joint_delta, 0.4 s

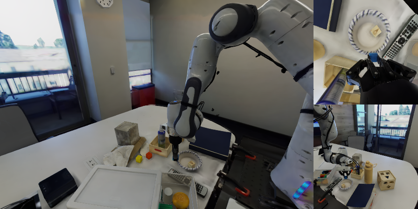R joints -3 44 1 -131 -9 173 -26, 473 2 54, -4 -1 -100, -52 85 1, 29. Camera 163 539 625, 60 -72 -36, -77 -63 -2

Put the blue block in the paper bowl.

R438479504433473562445471
